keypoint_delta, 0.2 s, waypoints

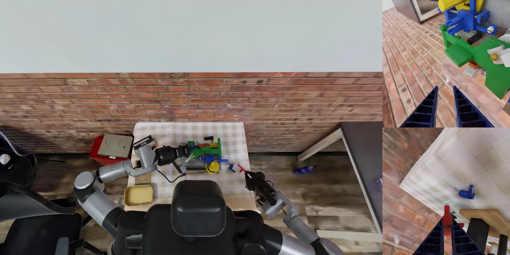R 340 1181 282, -16 73 67, -66 42 -62, 12. L 24 989 373, 81 47 35, -56 81 19, 24. Camera 1296, 0 89 45, 100 0 0

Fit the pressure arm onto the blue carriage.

R485467551465452525489452541 L500500500
